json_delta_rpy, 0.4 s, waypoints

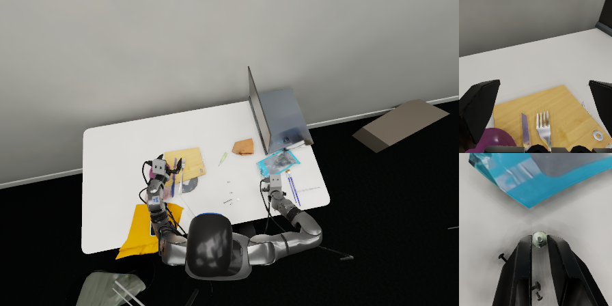R 264 -241 12, 58 1 -81, 4 -100 2, 13. L 362 215 167, 92 -23 -32, -23 -97 3, 82. Camera 67 -46 1056, 33 1 -94, -1 -100 -1

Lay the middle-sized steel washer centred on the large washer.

{"right": {"position": {"x": 1.0, "y": 6.2, "z": 10.1}, "rotation": {"roll": -0.1, "pitch": 0.1, "yaw": 0.4}, "grip": 0.11}, "left": {"position": {"x": 0.0, "y": 0.1, "z": 0.1}}}
